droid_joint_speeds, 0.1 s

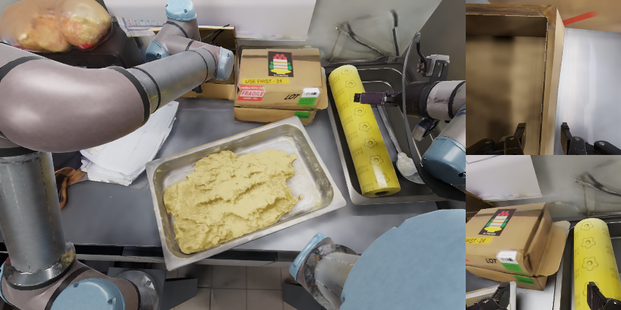R joints 49 -99 131 -139 -47 139, 521 -330 234, 60 37 -71, 23 -93 -29, 87. L joints 70 -52 83 -124 -90 -109, 712 176 55, 5 0 -100, -100 0 -5, 43. Camera 81 2 769, 43 4 -90, 4 -100 -3

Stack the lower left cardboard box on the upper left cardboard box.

[0.00, 0.00, 0.00, 0.00, 0.00, 0.00, 0.00, 0.00, 0.01, 0.01, -0.02, 0.00, 0.00, 0.51]
